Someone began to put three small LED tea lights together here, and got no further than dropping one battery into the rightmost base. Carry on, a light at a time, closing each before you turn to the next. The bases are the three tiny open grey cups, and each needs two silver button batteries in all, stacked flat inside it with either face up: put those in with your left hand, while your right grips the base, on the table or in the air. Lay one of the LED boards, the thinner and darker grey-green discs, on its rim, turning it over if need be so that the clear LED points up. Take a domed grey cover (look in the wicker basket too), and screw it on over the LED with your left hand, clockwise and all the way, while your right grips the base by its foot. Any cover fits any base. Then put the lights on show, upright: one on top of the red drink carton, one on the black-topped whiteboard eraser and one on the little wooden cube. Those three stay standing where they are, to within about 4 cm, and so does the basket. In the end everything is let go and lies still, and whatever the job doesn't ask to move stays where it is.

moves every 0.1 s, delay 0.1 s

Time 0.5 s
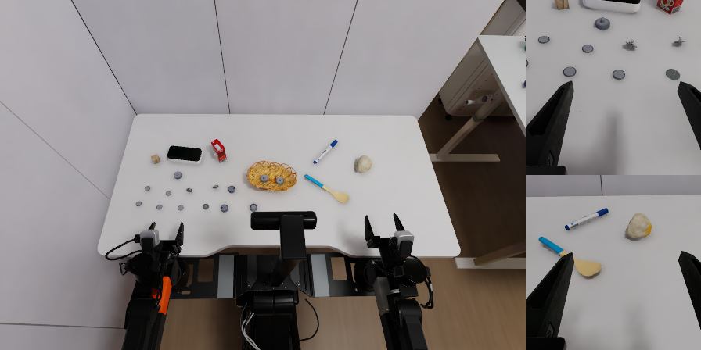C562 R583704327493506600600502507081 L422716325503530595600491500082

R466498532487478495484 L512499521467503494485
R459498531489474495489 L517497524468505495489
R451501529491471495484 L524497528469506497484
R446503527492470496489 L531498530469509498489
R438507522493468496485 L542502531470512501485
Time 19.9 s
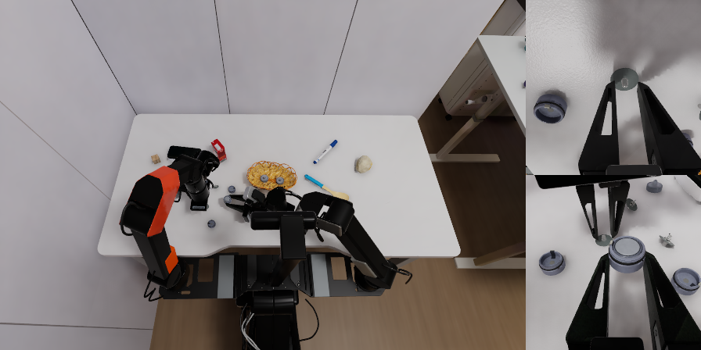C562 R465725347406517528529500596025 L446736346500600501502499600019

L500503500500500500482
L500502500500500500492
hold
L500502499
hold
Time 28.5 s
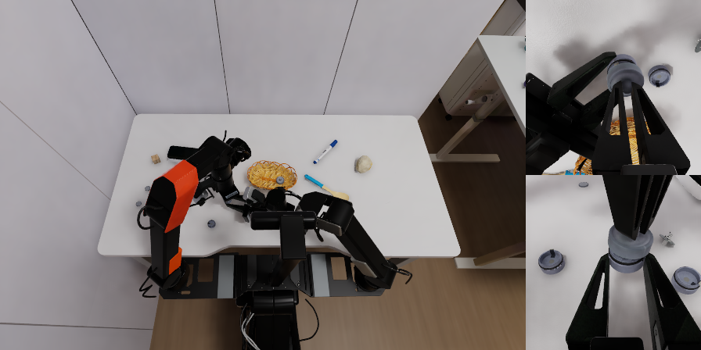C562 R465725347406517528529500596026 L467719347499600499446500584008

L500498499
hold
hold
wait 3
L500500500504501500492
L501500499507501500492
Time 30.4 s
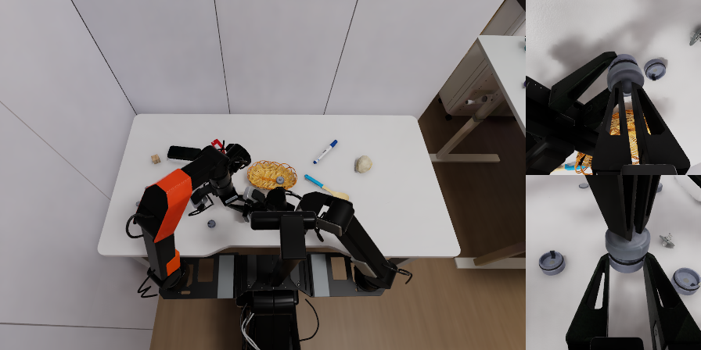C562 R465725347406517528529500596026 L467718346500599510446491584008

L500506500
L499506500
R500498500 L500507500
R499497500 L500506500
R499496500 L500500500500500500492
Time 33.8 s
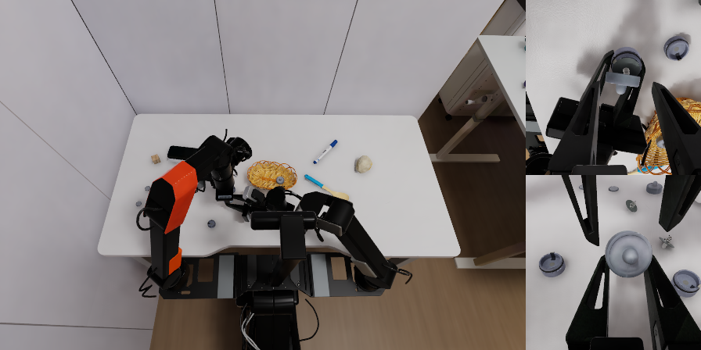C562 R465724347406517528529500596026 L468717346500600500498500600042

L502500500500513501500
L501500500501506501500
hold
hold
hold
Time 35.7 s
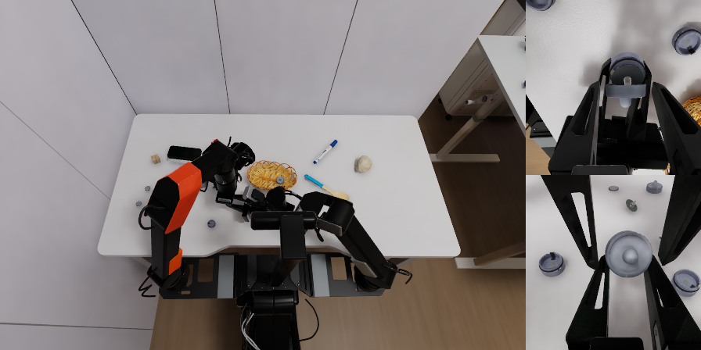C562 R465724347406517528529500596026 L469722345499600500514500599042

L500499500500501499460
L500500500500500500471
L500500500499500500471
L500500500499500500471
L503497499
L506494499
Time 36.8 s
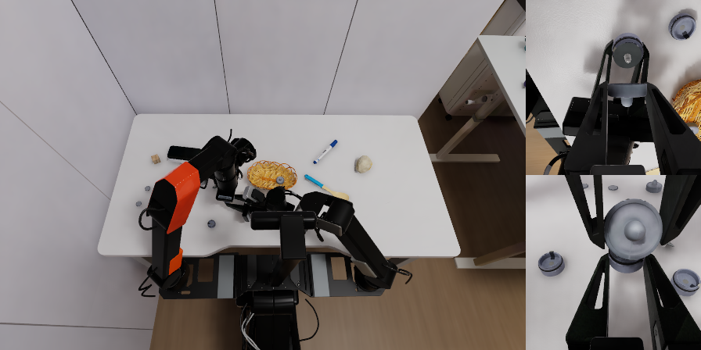C562 R465725348406517528529500596026 L470715345501600499514501599030

L454501507498493484490
L445511506498489482490
L452517504499488481490
L462530503500488482490
L469540502501488483490
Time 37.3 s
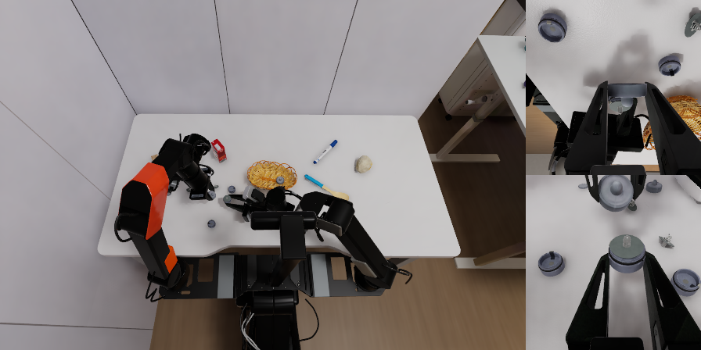C562 R465725348406517528529500596026 L453720348530595498504501600030

L480537500500491488490
L487530498499494492490
L495521500500497496490
L496519499
L499511499
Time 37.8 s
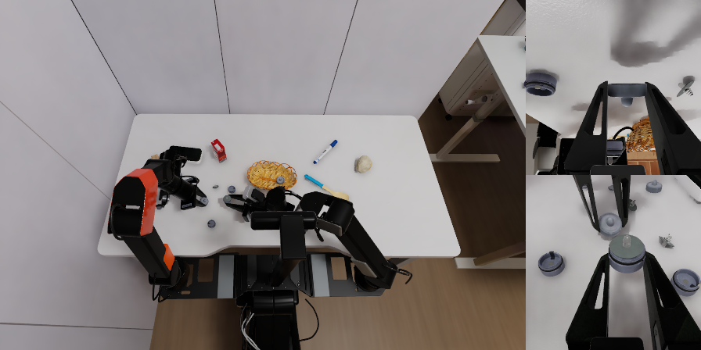C562 R465725348406517528529500596026 L446734348545589504494499600030

L499505499
hold
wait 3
L500501500499500500514
L500501500499500500512
L500501500500500500510
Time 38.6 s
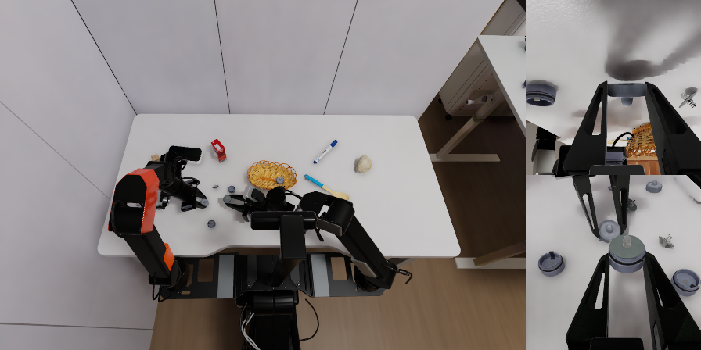C562 R465725348406517528529500596026 L446736348545589503493500600035

hold
hold
hold
L500494500500500501500
L500489500499500503500
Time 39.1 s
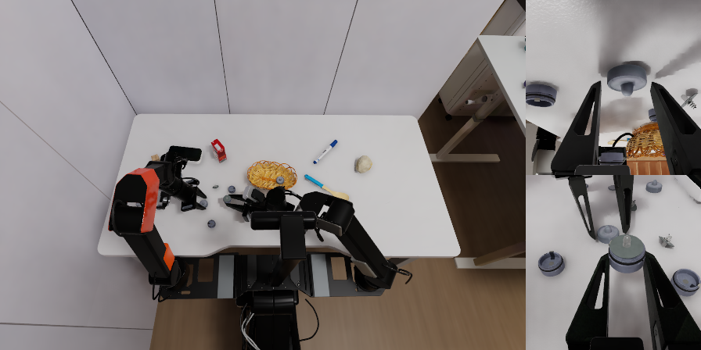C562 R465725348406517528529500596026 L446736348545589503493501600040

L500487501498498515500
L500487501497497526500
L504489501499498525500
L505492501500499522500
L504496500500499517500
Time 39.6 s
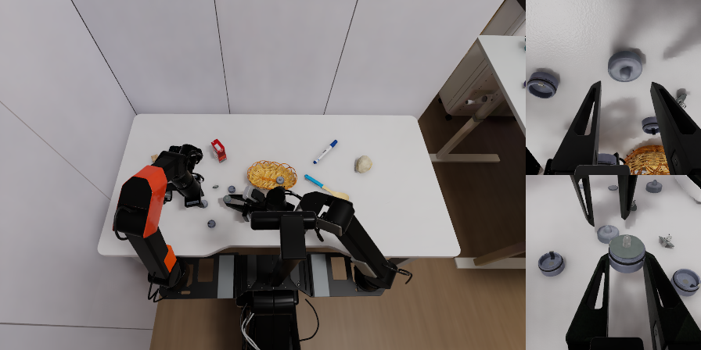C562 R465725348406517528529500596026 L444731348514599501485502599040

L504498500500500512500
L502500500499501507500
hold
hold
hold
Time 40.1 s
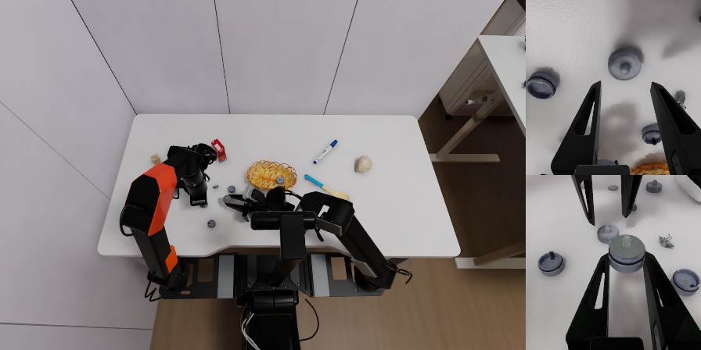C562 R465725348406517528529500596026 L445730348500600500484500599040

hold
hold
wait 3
L498506500
L497513500
L496516500
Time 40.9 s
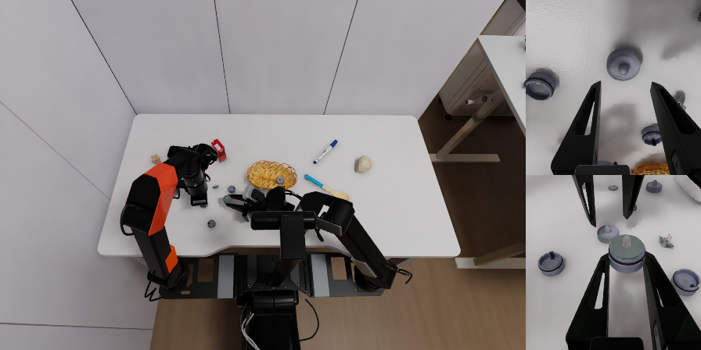C562 R465725348406517528529500596026 L445731348500600500485500599040

L496515499
L497510500
L498507499
L499504500500499500460
L499502500500499500460
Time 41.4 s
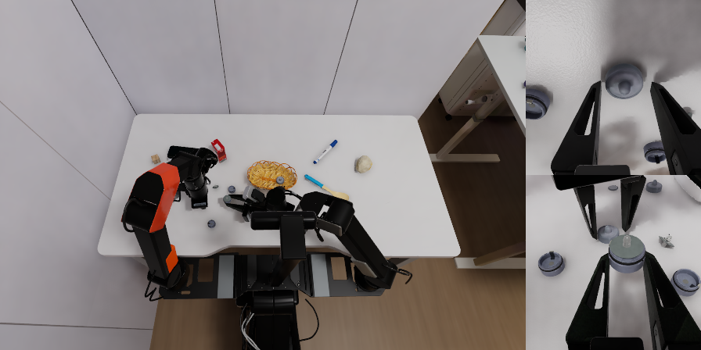C562 R465725348406517528529500596026 L445736348499600500485500599035

L499501500500500500471
L499501500500500500471
L499501500500500500471
L503491499500496500490
L507481499500492500490
L517465500501487499490
L526455500502483499490
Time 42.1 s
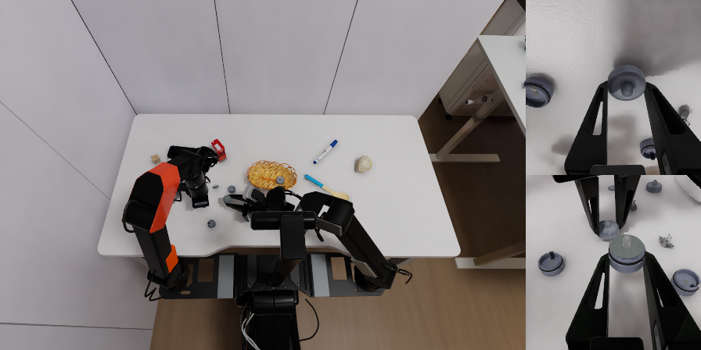C562 R465725348406517528529500596026 L446733348498600498475502597029

L538456499502483499490
L547462497502484499490
L542479497501489499490
L534491497500492499490
L520503497499495500490
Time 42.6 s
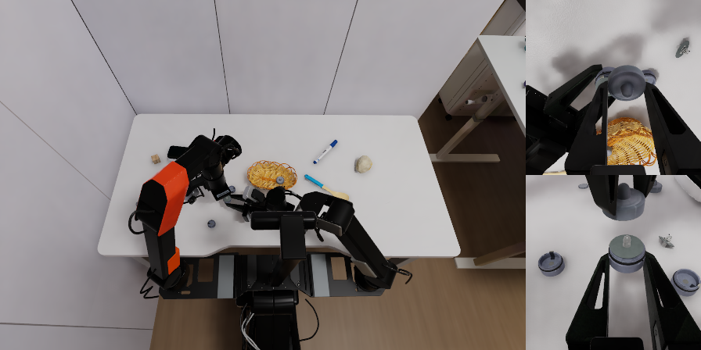C562 R465725348406517528529500596026 L462716347499600501448499585029

L512509498
L505507499
L502503498
hold
hold
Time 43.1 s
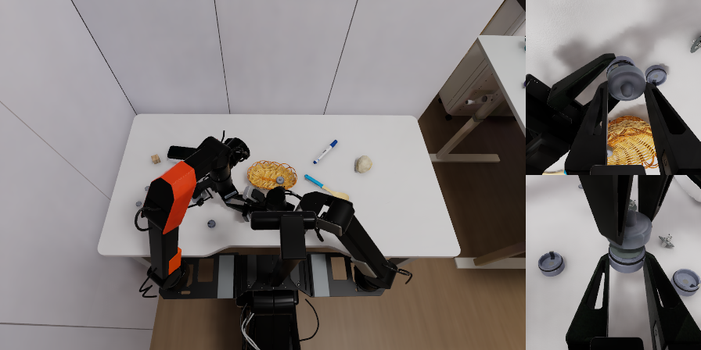C562 R465725348406517528529500596026 L466718347499600500445499584029

L502503499
L504506499
L503505499
L502505499
L501506499
L501506500
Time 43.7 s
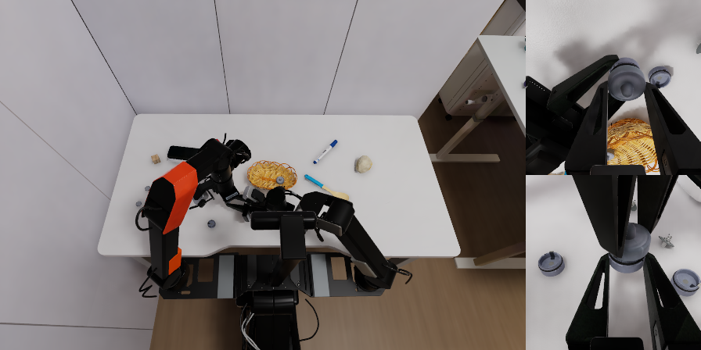C562 R465725348406517528529500596026 L467720347499600500445499584029

L500506499
L500507499
R500496500 L500505499
R500494500 L500500500
R499493500 L500500500
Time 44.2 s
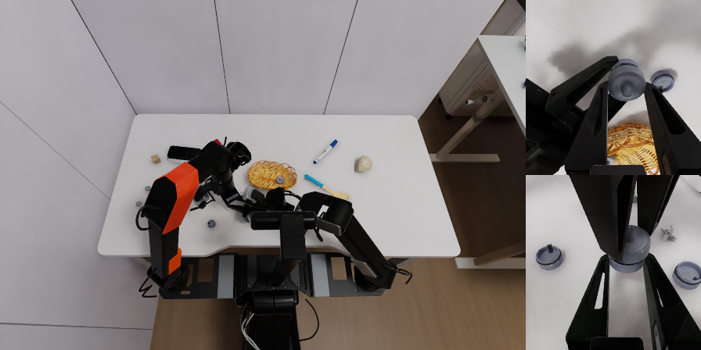C562 R465727347406519528529500596026 L467722347499600500445499584029

R499493500
R500495500
R500495500
R500495500 L500502500500523500490
R499495500 L500503499500546500490
R499495500 L499504499500554501490
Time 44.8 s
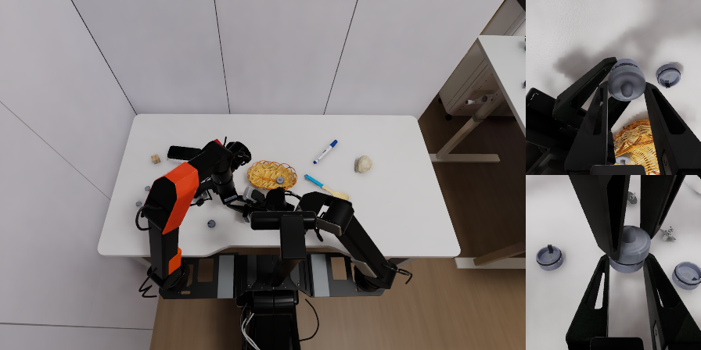C562 R465726347406519528529500596026 L467722346500600500466500594029

R499495500 L499504499500555501490
R499495500 L499504499500554501490
R499496500 L499503500500554501490
R499497500 L498502500500554501490
R499497500 L498502500500554501490
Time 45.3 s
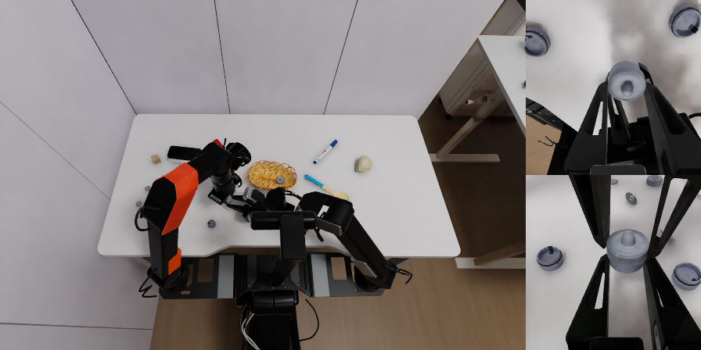C562 R465726347406519528529500596025 L467723346501600501562499578029

R499497500 L498502500500554501490
R499498500 L498503500500554501490
R499498500 L498503501500554501490
R500498500 L498503501500554501490
R500498500 L499503501499554501490
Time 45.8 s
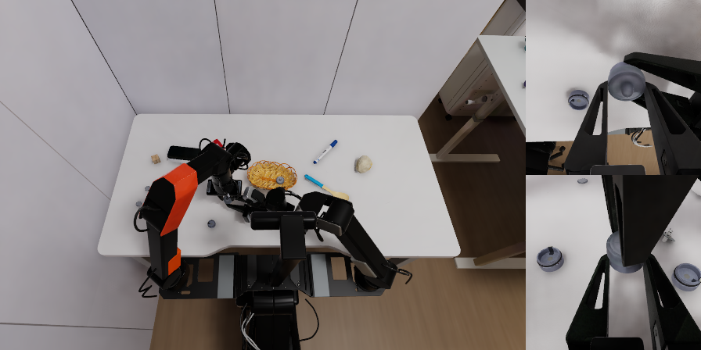C562 R465726347406519528529500596025 L466722346502600501599499488029

L499503501499554501490
L499503500499555501490
L500503500499555501490
L500503500499539501490
L501503500499523500490
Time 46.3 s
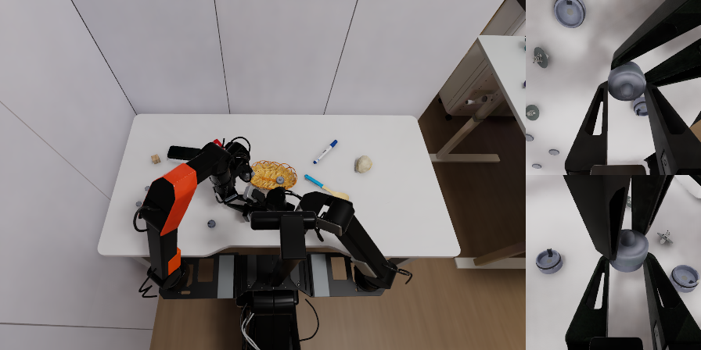C562 R465725348406518529529500596026 L465722347501600501548500412029

L502503500499511500490
L502503500499504500490
L502503500
L502503500
L502503500
L502503500
L502503500
L502503500
R500501500500500500519 L502501500
R500501500500500500519 L502499500
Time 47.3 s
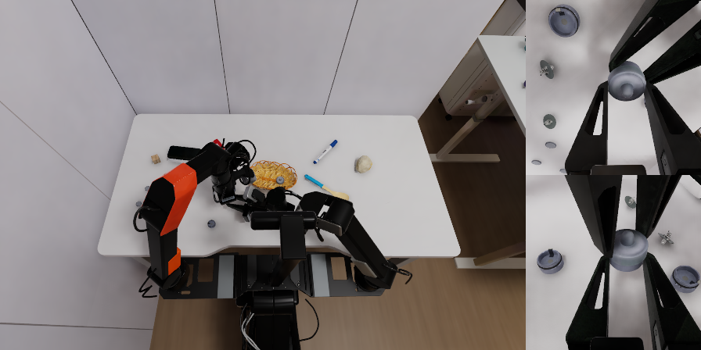C562 R465725348406518528529500596026 L465722347501600500536500407029

R513500496500501500517 L502500500
R528507494498503498500
R537521490495508492500 L491503499
R539523490493514489500 L481506498
R531519489494513490500 L463512495
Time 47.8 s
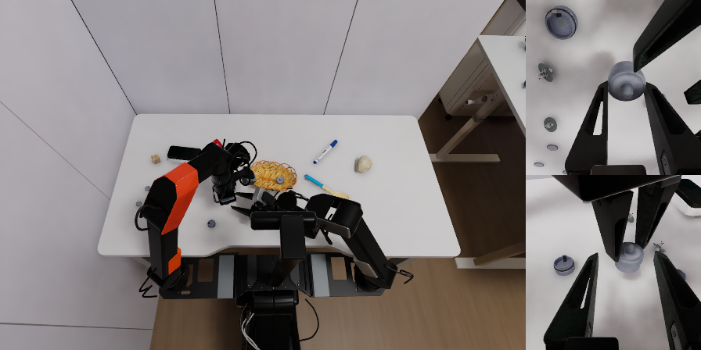C562 R473718344406511533533499594044 L463724347499600499533499406029

R523518488495509491500 L453514495
R515523496495505491500 L461514495
R509525499495503492500 L476512497501497499490
R506525502496502492500 L490512498
R506526502496502492500 L496512499
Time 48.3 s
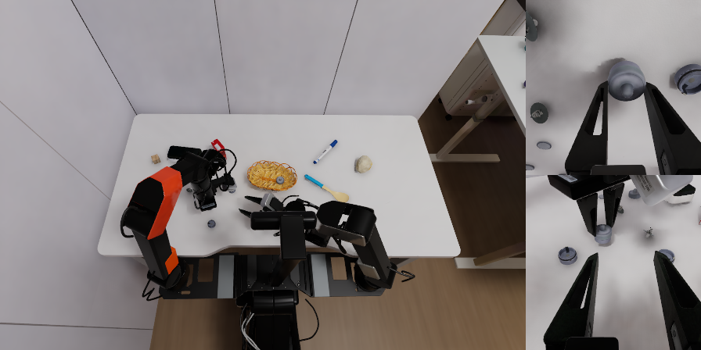C562 R479715340410513541541500591044 L448732345500600498534499406029

R506525503496502493500 L499506500
R506525503496502493500
R505519502497502494500
R503511502498501496500
R501505501
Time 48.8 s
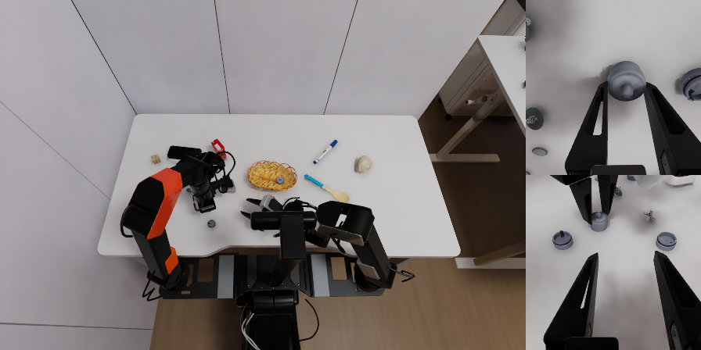C562 R480721341411520542543500591044 L448734345500600499535499406029

R501502501
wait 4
L500500500500500500514
L500500500500500500512
L500500499500500500511
hold
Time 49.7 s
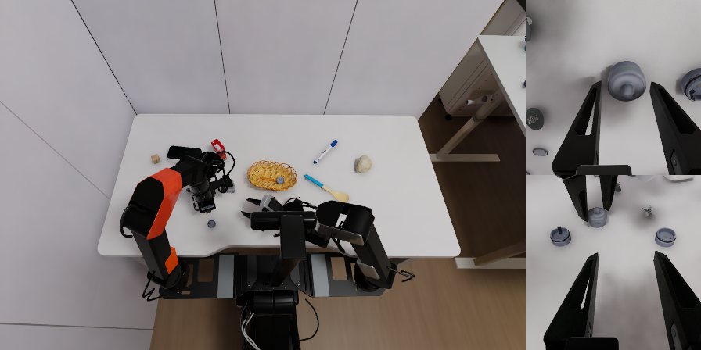C562 R480722341412521542543500590044 L447735345500600499535499406039

hold
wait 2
L501491500
L501483501
L513482512501487499500
L524485522501473499500
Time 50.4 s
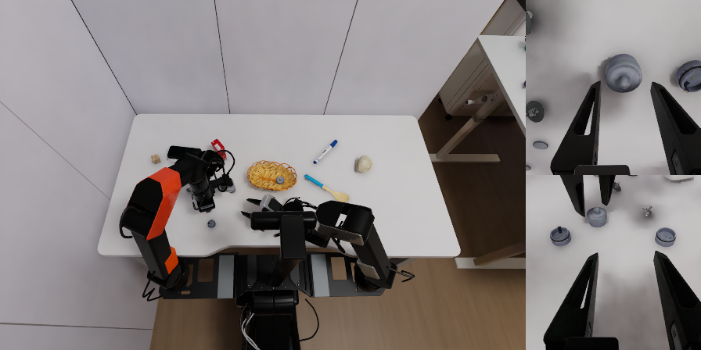C562 R480722341412521542543500590044 L448731345500600498539499408040

L535496531500468500500
L539506534498466500500
L535510530498471500500
L529511525498476501500
L521508517498482501500
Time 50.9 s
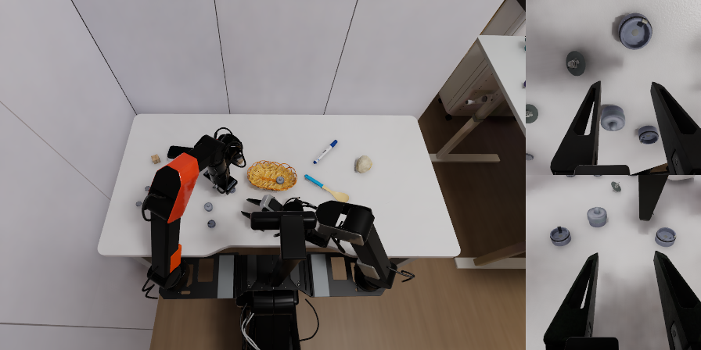C562 R480722341412521542543500590044 L462728359502600501582499443040

L516507513498488501500
L508505506499494501500
L504504502
L502502500
hold
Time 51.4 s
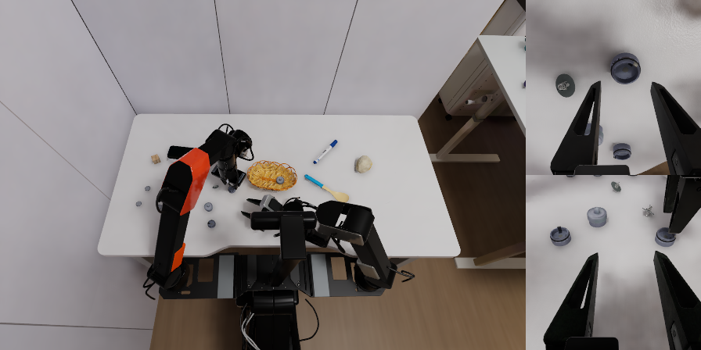C562 R480722341412521542543500590044 L467730363501600500590499456040

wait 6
L500507500
L501514500
L500516499
L500515498
L499511499
L499508498
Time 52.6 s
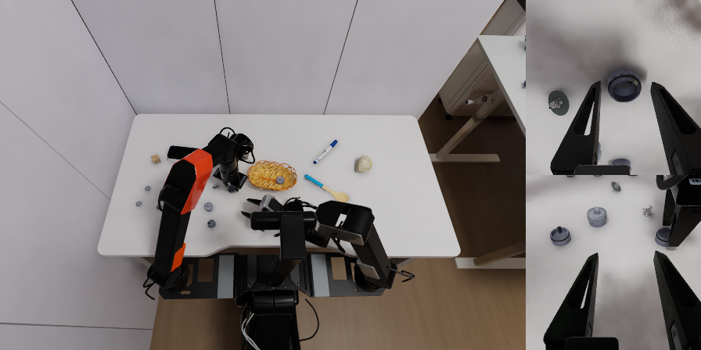C562 R480722341412521542543500590044 L468736363501600500590499456040

L499504499499500500478
L500502499499500500478
L500501500500500500486
L499501499500500500493
L499501499499500500493
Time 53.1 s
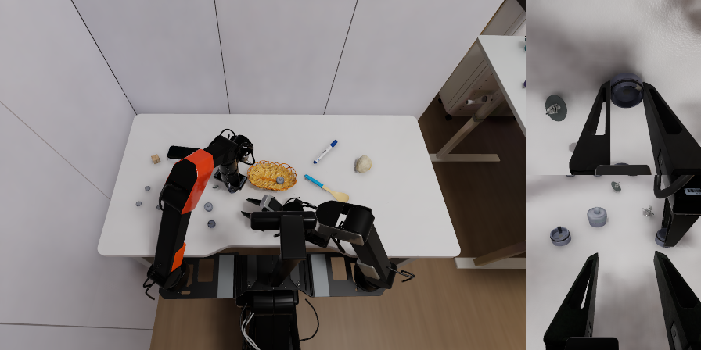C562 R480722341412521542543500590044 L468737363501600500590499456026

L500500500500500500493
R493501503501501501500 L499494493
R486502506501501502500 L498488487
R479504508501501503500 L496479477
R476502507501501503500 L496471472
R480502505 L496470471
R484501504501500502500 L496472473
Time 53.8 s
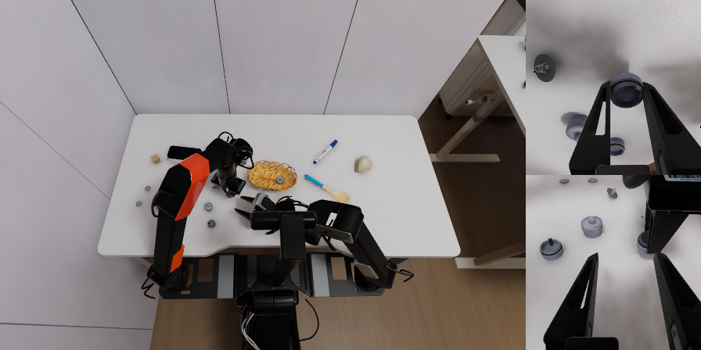C562 R474723344412519544545500589044 L466731355500600498590499457026

R491500502 L497479479
R495500500 L498484484
R498498498 L499491492
R498498498 L499495496
R498499498 L499497498
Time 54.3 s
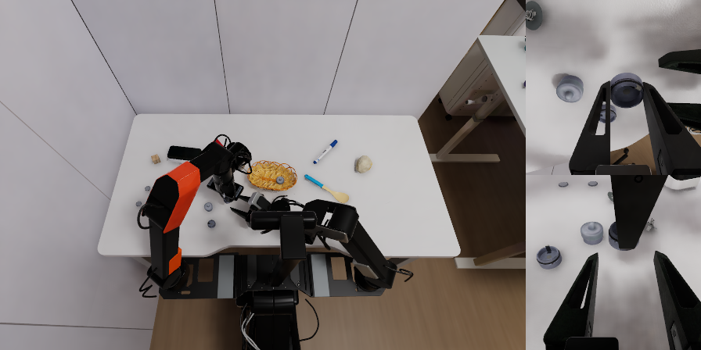C562 R471724345412518544545500589044 L465724347501600500590499456026

R498499499 L499498499
R499498499 L499498499
L499498499
L499498499
hold
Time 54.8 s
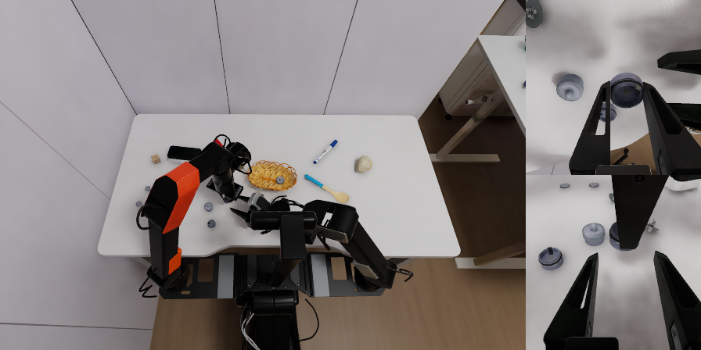C562 R471724345412517544545500589044 L465724347501600500590499456026

hold
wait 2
R493501503
R487502507
R485503508
R487503507
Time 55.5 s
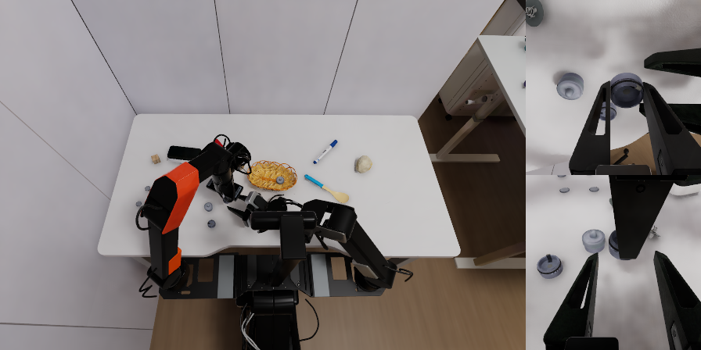C562 R468723346412517544545500589044 L465724347501600500590499456026

R491502504
R495502502
R498502501500500500460
R499502501500500500460
R499501501500500500469
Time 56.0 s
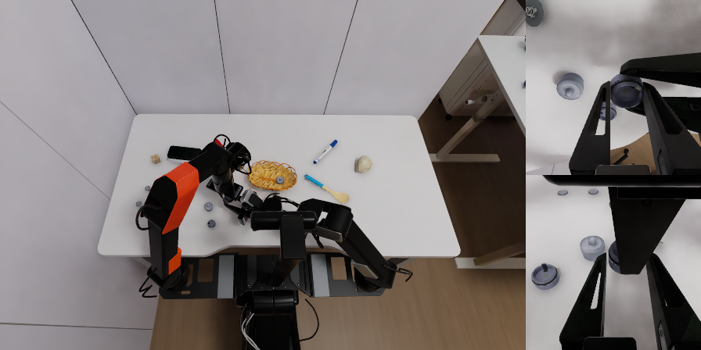C562 R465724348412516544545500589028 L465724347501600500590499456026

R500501501500500499475
R500501501500500499475
R500501501500500500475
hold
hold
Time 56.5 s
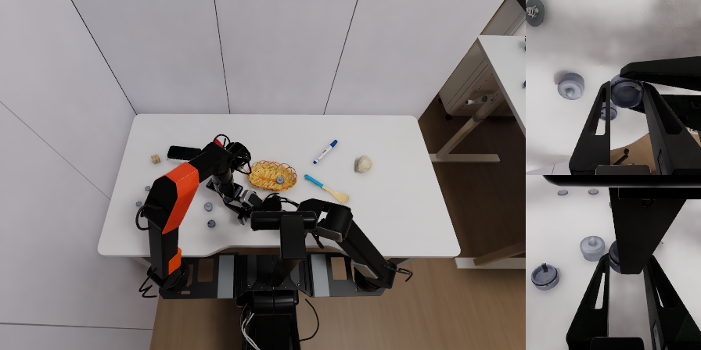C562 R465724348412516544545500589025 L465724347501600500590500456026

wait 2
L501500500499500499514
L501500500499500499512
L500500500500500500508
hold
R500498499
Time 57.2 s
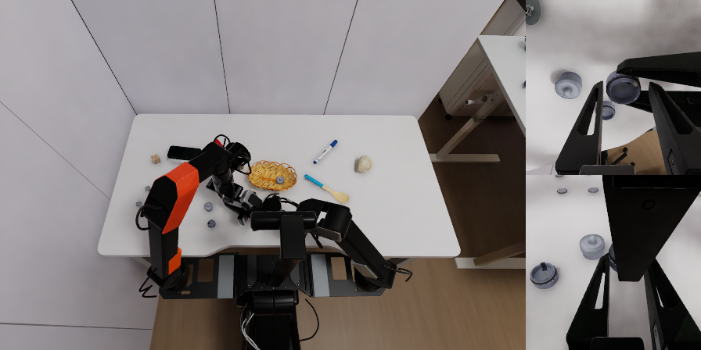C562 R465725348412517544545500589025 L465724346501600499590499456037

hold
L499493501500499500500
L498486501
L481488506500480500494
L463494511500462500494
L449499513500453500500
L445502513501450500500
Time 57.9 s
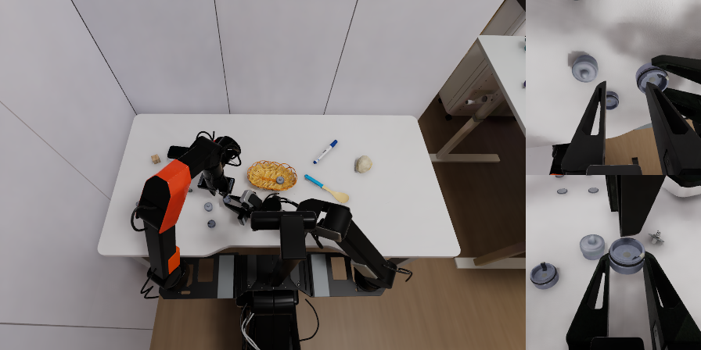C562 R465725348412517544545500589025 L457720349501600499599499489032

L443503513501448500500
L443504513500448500500
L444506513500448500500
L445509513500448501500
L451516511500452501500
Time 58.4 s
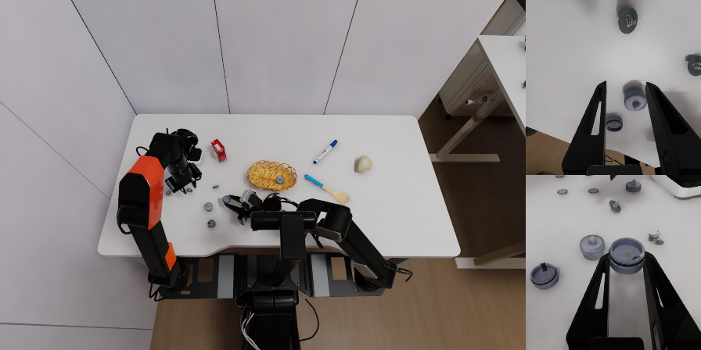C562 R465724348412517544545500589025 L431722355501600500570499571032

L456521510500457500500
L465522507499464500500
L470521505498470500500
L479516503498478500500
L484513502498484500500
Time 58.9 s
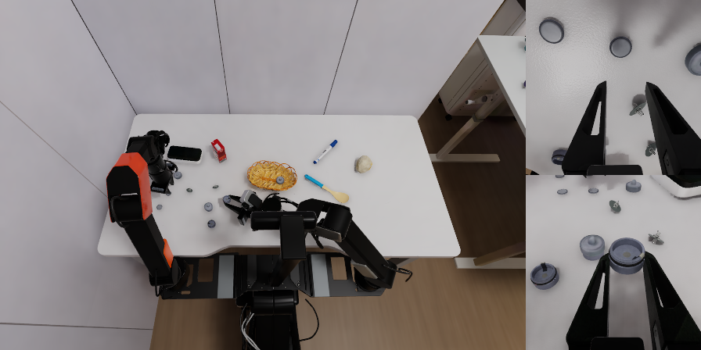C562 R465724348412517544545500589025 L414730359500600501512499599032

L492508502499492500500
L497504501
L499502500
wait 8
L500506499
L499512498
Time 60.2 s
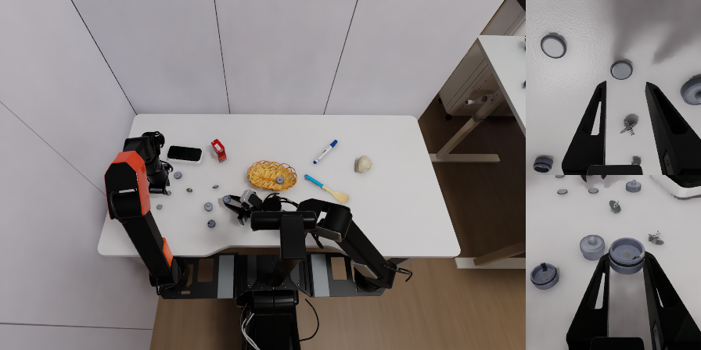C562 R465724348412517544545500589025 L411733360500600500502500600032

L499514497
L500513498
L500509499
L500506499
L500503499500500500481
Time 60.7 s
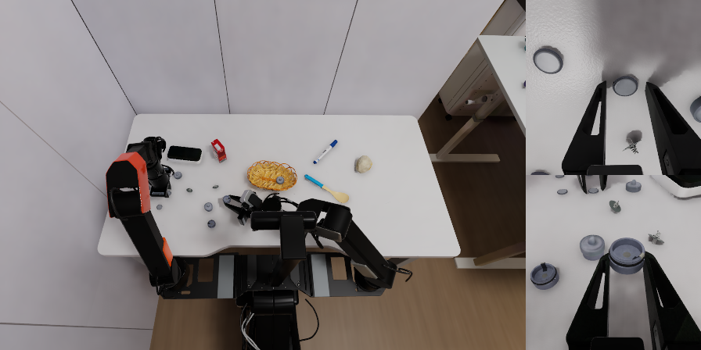C562 R465724348412517544545500589025 L411738359500600500501500600031

L500503499500500500481
L500502497499501500488
L500502496498501500494
L500502496498500499494
L500502495498500500494
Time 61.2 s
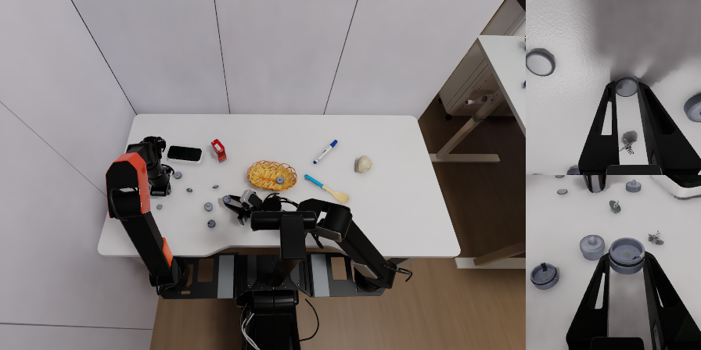C562 R465724348412517544545500589025 L411738360500600503502497600019

L508495494498504500504
L515488492498507500500
L532479491499513500500
L544472493502517500500
L558470491503521499500
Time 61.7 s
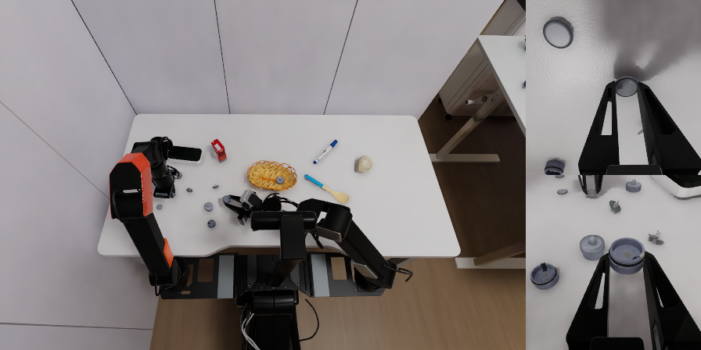C562 R465724348412517544545500589025 L418734356500600497512503599019

L566471488503522499500
L569473486503522499500
L569474486503523499500
L566476486502521498500
L565478486502520498500
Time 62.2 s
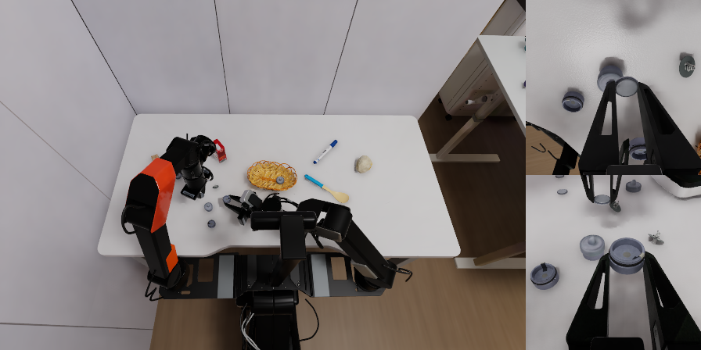C562 R465724348412517544545500589025 L447723349499600499544502590019

L551487489501516499500
L538495492500514499500
L522504496500507499500
L513508498500503499500
L507506499
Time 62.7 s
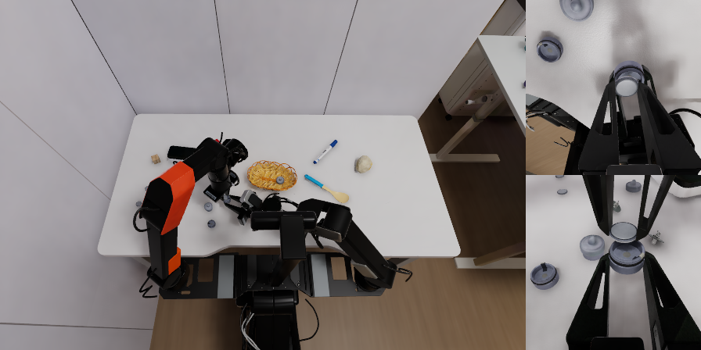C562 R465724348412517544545500589025 L464719346500600500561500579019

L504502499
L503499499
L503499500
L503499499
L503499499
L502498500
hold
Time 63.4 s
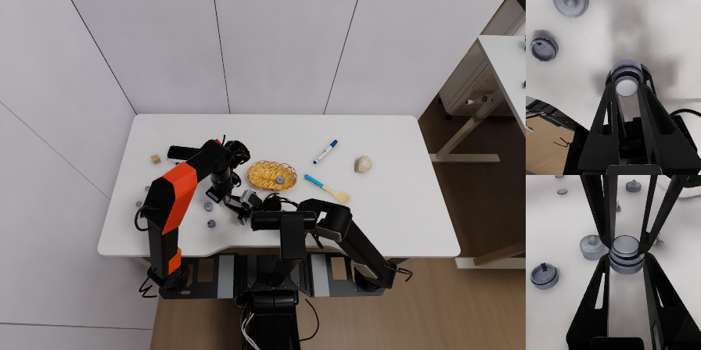C562 R465724348412517544545500589025 L466721345500600500561500579019

hold
L499500502
L498500503
L498500502
L499500501
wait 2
L499500501
L500500502
hold
